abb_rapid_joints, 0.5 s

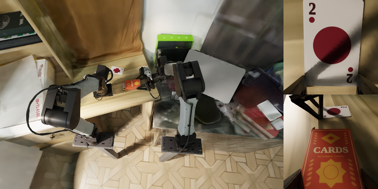R joints 15 121 70 -27 -66 -76, 331 18 48, -16 90 -41, 99 16 -4, 62. L joints -7 84 39 -30 -5 -20, 267 213 14, 25 6 -97, 24 -97 0, 55. Camera -153 -23 848, 46 2 -89, 6 -100 1
T_ROB_R: MoveAbsJ [15.1,121.4,69.8,-27.3,-65.8,-75.6], vmax, fine, tool0;
T_ROB_R: g_MoveTo 62.3;
T_ROB_L: MoveAbsJ [-6.9,84.1,38.8,-30.5,-5.5,-20.2], vmax, fine, tool0;
T_ROB_L: g_MoveTo 54.8;

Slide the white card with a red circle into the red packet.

T_ROB_R: g_MoveTo 40.1;
T_ROB_L: MoveAbsJ [-6.9,81.5,43.9,-37.6,-4.6,-19.0], vmax, fine, tool0;
T_ROB_L: g_MoveTo 50.5;
